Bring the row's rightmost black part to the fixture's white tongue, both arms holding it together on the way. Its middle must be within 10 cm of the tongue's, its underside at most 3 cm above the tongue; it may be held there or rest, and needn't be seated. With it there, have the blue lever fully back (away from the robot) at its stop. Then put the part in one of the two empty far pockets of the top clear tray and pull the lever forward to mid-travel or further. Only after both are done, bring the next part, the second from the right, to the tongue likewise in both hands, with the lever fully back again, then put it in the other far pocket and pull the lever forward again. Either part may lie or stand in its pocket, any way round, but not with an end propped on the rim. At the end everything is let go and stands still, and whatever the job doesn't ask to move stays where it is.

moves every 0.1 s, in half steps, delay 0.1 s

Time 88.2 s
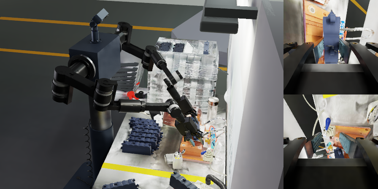C530 R584827667550585514416545531048 L584824720551585508586449490034 E508545

R506532464503512503500
R503512487
hold
hold
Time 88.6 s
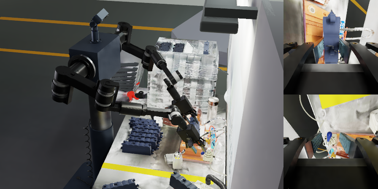C530 R586832660549586512417542538048 L584824720551585508586449490034 E508545

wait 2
R509506502498500498495
R517514504498500498495
R518514506500500498495
R516518507502502500491
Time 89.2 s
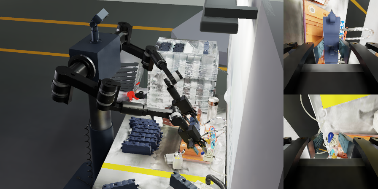C530 R588834660550586511418543537043 L584824720551585508586449490034 E508545

R513522505500502500495
R512520508500500498494
R515510501499500494500
R517504494496500493500
